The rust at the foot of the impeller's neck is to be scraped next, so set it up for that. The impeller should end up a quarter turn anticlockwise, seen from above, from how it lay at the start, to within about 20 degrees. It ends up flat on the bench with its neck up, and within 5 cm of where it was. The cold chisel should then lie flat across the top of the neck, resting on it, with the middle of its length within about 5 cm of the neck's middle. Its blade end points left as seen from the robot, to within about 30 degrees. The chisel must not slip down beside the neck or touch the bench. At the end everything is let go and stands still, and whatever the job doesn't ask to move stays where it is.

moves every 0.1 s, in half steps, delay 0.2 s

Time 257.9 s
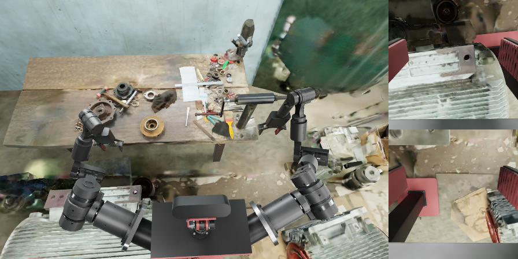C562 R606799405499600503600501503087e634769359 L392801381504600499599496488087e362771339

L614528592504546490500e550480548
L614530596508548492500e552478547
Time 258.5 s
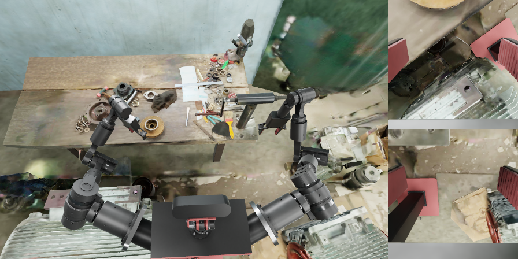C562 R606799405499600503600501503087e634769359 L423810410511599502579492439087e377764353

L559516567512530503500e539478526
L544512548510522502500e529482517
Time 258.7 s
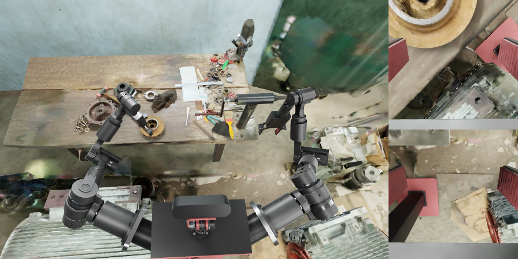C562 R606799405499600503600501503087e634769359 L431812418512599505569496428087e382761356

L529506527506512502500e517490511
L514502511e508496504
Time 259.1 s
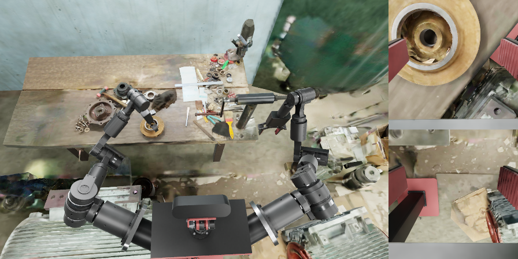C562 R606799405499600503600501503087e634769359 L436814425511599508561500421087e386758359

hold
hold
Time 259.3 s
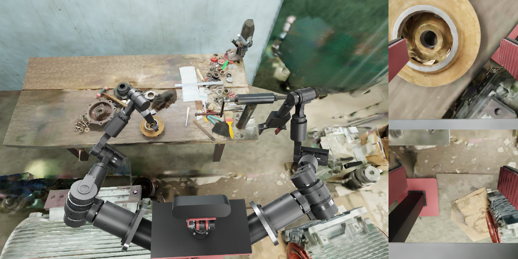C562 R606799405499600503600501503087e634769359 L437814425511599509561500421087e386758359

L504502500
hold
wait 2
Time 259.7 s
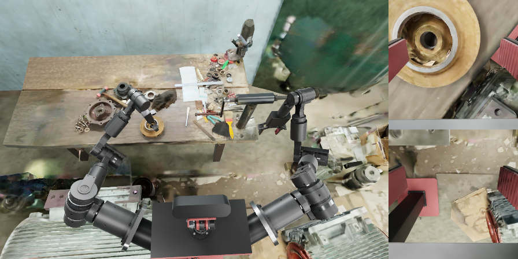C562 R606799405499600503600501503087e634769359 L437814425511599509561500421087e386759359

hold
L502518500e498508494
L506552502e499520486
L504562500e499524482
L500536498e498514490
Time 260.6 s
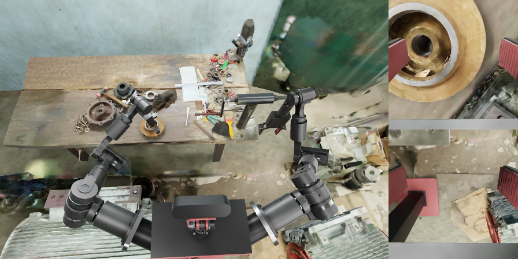C562 R606799405499600503600501503087e634769359 L438823425511599509561500421087e386762357

L502504500500500500460
L502508498500500500460
L502506498500502500460
L500504500500500500460
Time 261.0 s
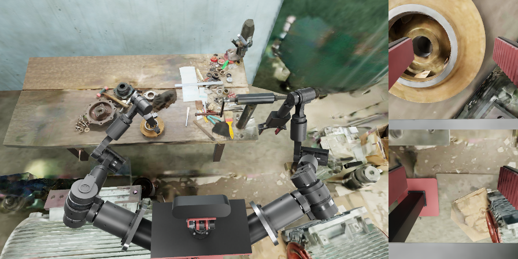C562 R606799405499600503600501503087e634769359 L438823425511599509561500421059e386762357

L500500500500500500461
L500500500500500500474
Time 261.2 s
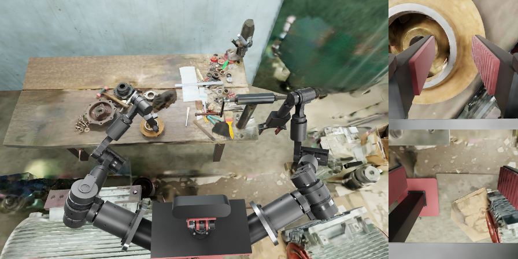C562 R606799405499600503600501503087e634769359 L438824425511599509561500421026e386762356

L500500500500500500491
L500500500500502498490
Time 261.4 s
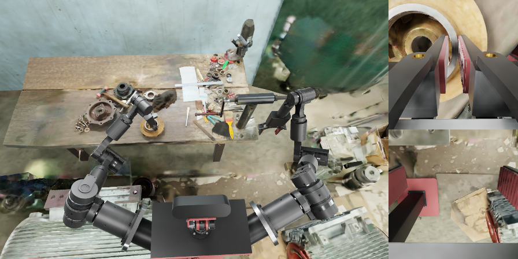C562 R606799405499600503600501503087e634769359 L438823425511599509562501421011e386762356

L500500498500502500490
L500492498
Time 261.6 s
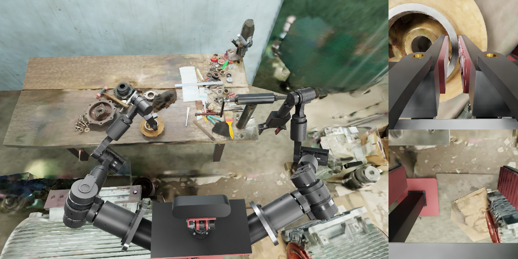C562 R606799405499600503600501503087e634769359 L438823425511599509561501421011e386762356

L500484500
L504484504500484500490
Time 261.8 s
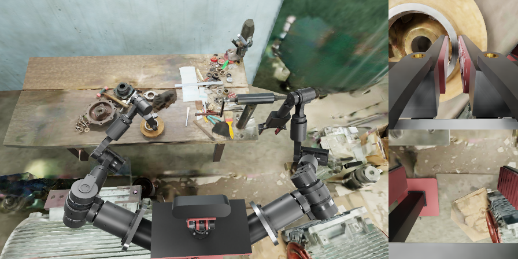C562 R606799405499600503600501503087e634769359 L438823425511599509561501421011e386762356

L510484510500466498491
L511486515502462498491
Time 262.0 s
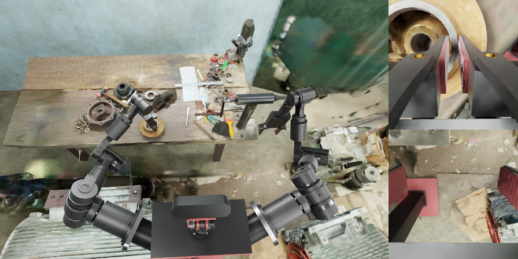C562 R606799405499600503600501503087e634769359 L438823424510599508565499424010e387762357

L511486517502464500491
L509492514502464500491
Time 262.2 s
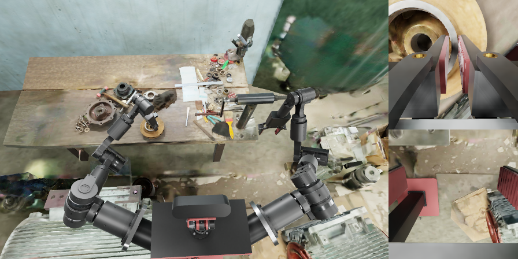C562 R606799405499600503600501503087e634769359 L439822425509599509575499434010e389762357

L509494516502464500491
L507494516502464500491
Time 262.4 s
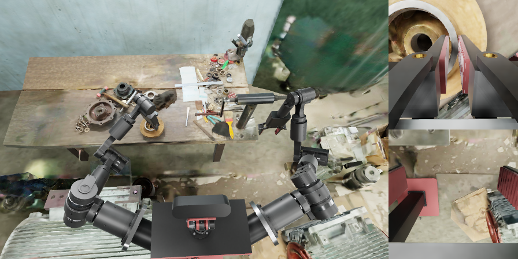C562 R606799405499600503600501503087e634769359 L440822426507599510584500445010e391762357

L507494516502462500491
L507494516502462498491
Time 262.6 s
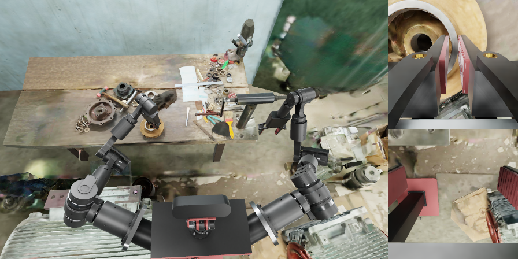C562 R606799405499600503600501503087e634769359 L440822427505599511591500458010e393762358

L507494518500464498491
L505494518500464500491
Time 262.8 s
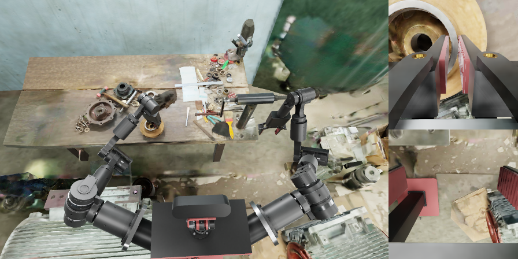C562 R606799405499600503600501503087e634769359 L441822428504599512596500472010e395762358

L503494518502462500491
L503494518502462500491
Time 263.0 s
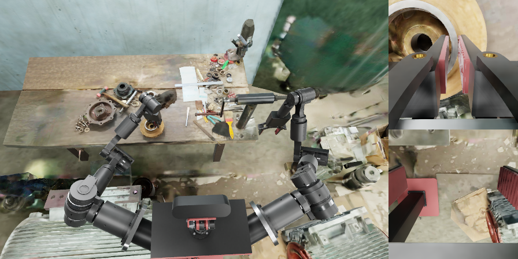C562 R606799405499600503600501503087e634769359 L441822430502599512599500485010e398761358

L501496518502464500491
L501494518502464500491
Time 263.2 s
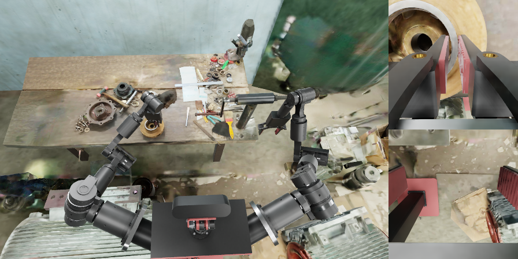C562 R606799405499600503600501503087e634769359 L441822431500599513600500500010e400760359

L499494518502464500491
L499494518500462500491
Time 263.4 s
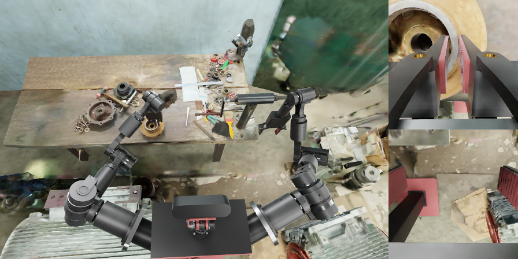C562 R606799405499600503600501503087e634769359 L441822433498599513599501514010e402760360

L499494518500462500491
L497494518502464500491
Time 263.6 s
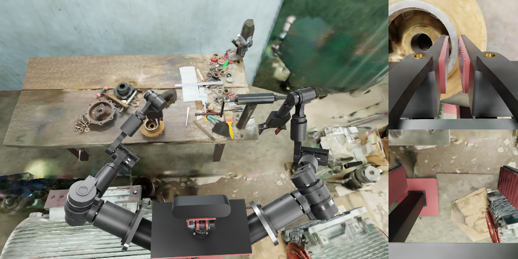C562 R606799405499600503600501503087e634769359 L441822434496599512596501528010e405758360

L495494518502464500491
L495498518502462500491
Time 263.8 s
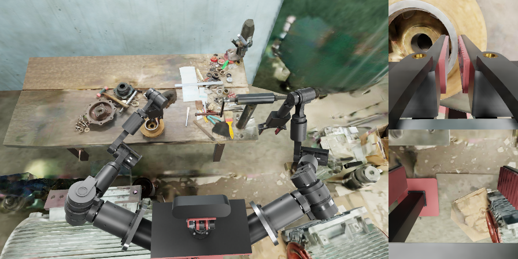C562 R606799405499600503600501503087e634769359 L441822436494599512591501541010e407757361

L493500516500462500491
L498506510500480500491
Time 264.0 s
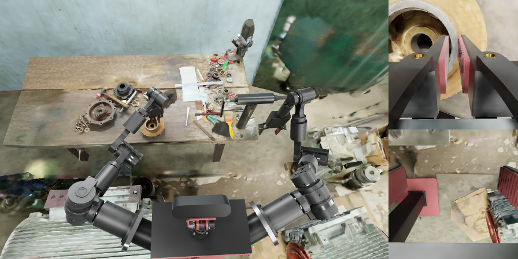C562 R606799405499600503600501503087e634769359 L440822437492599511584501554010e409755362

L500510506
L500508504
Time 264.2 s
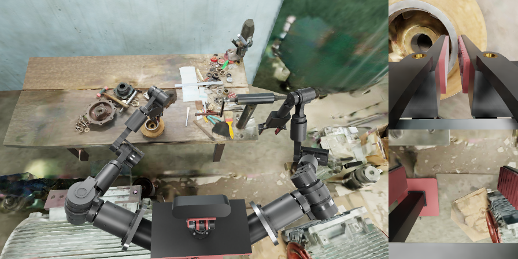C562 R606799405499600503600501503087e634769359 L440823438491599510579501561010e410754362

L500506504
L498502502502500500515
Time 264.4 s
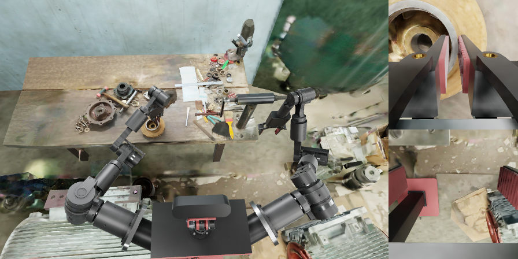C562 R606799405499600503600501503087e634769359 L440823438492599510579501561010e410754362

L498500502502500500515
L498500504502500500514
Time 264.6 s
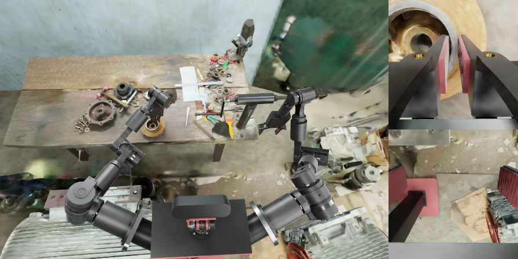C562 R606799405499600503600501503087e634769359 L440823438491599510579501561010e410755362

hold
hold
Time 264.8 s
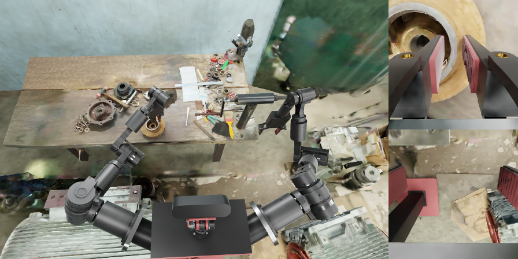C562 R606799405499600503600501503087e634769359 L440823439491599511579500561023e410755362

hold
hold
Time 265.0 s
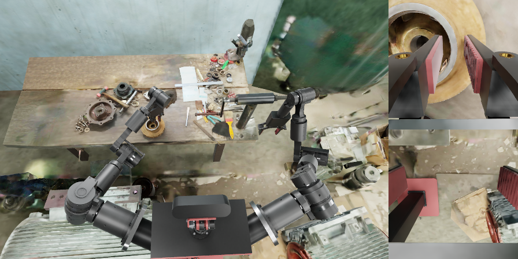C562 R606799405499600503600501503087e634769359 L440823439491599511579500561023e410755362

L500488500500500500525
L500476500500500500525
L500470500500500500518
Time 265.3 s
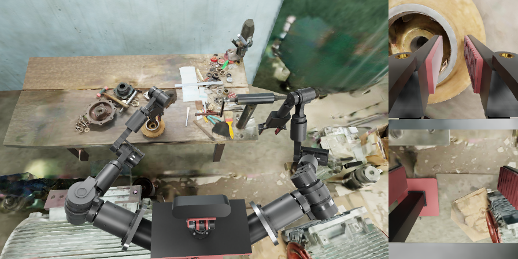C562 R606799405499600503600501503087e634769359 L440823439491599511579500561030e410755362

L500468502
L502470502
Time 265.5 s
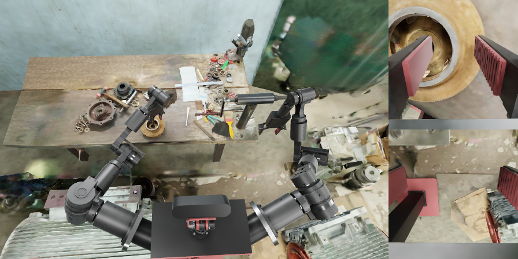C562 R606799405499600503600501503087e634769359 L440820439491599511580500561047e410754363

L500470500
L502476500
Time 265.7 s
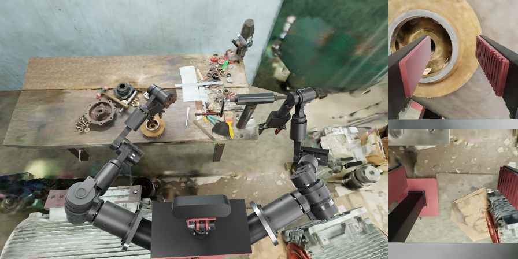C562 R606799405499600503600501503087e634769359 L440817439491599511580500561047e410752363

L502488500
L500496500
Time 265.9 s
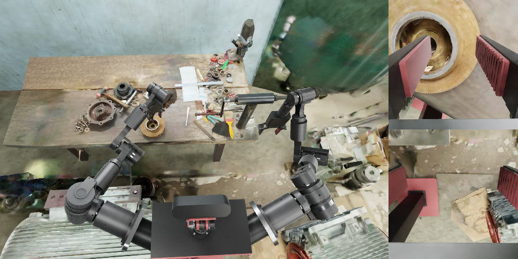C562 R606799405499600503600501503087e634769359 L440814439491599512580500560047e410752364

hold
hold
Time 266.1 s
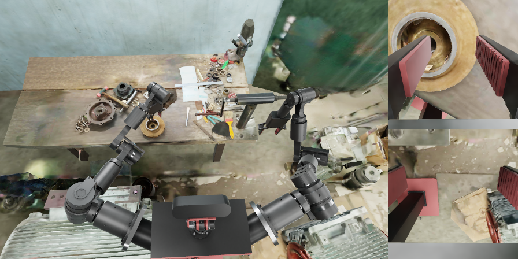C562 R606799405499600503600501503087e634769359 L440814439491599512580500560047e410751364

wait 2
L508500502500502500500e504494502
L530504507500512498500e508488504
L559506513502524498500e512480507
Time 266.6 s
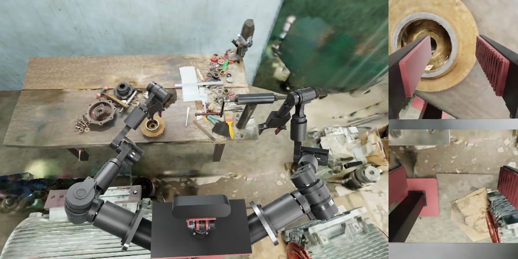C562 R606799405499600503600501503087e634769359 L440814439491599511580500560047e410751364

L581510516504534496500e516472509
L595514517504542494500e520468509
